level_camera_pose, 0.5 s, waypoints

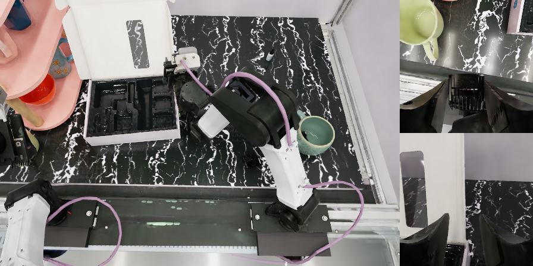R -70 580 529, -24 -19 95, 96 9 26, 40. L -414 558 229, -9 82 56, 99 0 16, 45. Camera 724, 1 90 45, 100 -1 0
R483645382476481595596509526040 L396639307491582556599500516045

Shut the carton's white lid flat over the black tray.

R495631376458486590588520544024 L397639307491582556599500516000
